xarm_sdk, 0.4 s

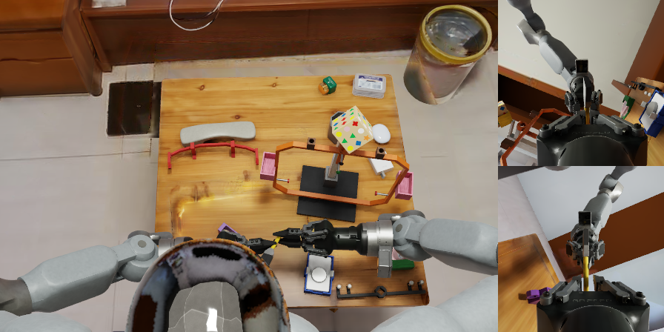R 315 -96 174, 5 99 -12, 39 9 92, 19. L 298 -82 178, 8 -100 4, -37 -7 -92, 7. Camera -64 -32 1318, 44 0 -90, 0 -100 0
right.set_servo_cartesian([315.3, -95.7, 174.0, 97.4, -22.6, 174.2])
right.set_gripper_position(157)
left.set_servo_cartesian([297.7, -82.1, 178.2, -87.3, -22.2, -176.2])
left.set_gripper_position(61)

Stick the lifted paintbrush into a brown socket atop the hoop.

right.set_servo_cartesian([314.8, -129.7, 176.1, 98.1, -22.7, 173.5])
right.set_gripper_position(167)
left.set_gripper_position(0)
